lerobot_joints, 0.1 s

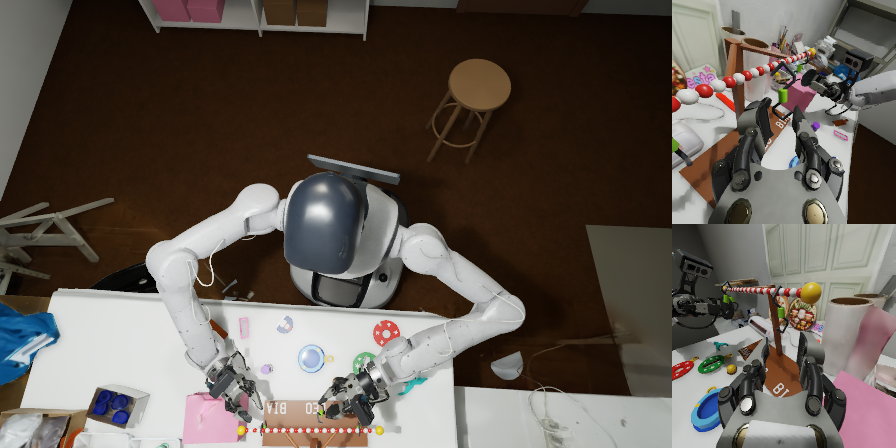R joints -144 59 109 -89 11 -25 -65, 545 -98 205, 49 85 20, 87 -48 -6, 41. L joints 30 -24 -29 -124 0 9 -2, 476 85 230, 71 -70 -7, -66 -69 28, 26. Camera 328 77 1340, -31 -8 -95, -25 97 0
{"right_j1.pos": -144.1, "right_j2.pos": 59.3, "right_j3.pos": 108.6, "right_j4.pos": -89.2, "right_j5.pos": 10.6, "right_j6.pos": -25.3, "right_j7.pos": -65.4, "right_grip.pos": 34, "left_j1.pos": 30.1, "left_j2.pos": -23.7, "left_j3.pos": -29.1, "left_j4.pos": -124.2, "left_j5.pos": -0.4, "left_j6.pos": 9.3, "left_j7.pos": -1.7, "left_grip.pos": 22}

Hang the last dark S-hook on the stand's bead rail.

{"right_j1.pos": -144.1, "right_j2.pos": 59.3, "right_j3.pos": 108.6, "right_j4.pos": -89.2, "right_j5.pos": 10.6, "right_j6.pos": -25.3, "right_j7.pos": -65.4, "right_grip.pos": 34, "left_j1.pos": 30.2, "left_j2.pos": -27.1, "left_j3.pos": -28.9, "left_j4.pos": -122.4, "left_j5.pos": 0.6, "left_j6.pos": 10.2, "left_j7.pos": 0.2, "left_grip.pos": 0}
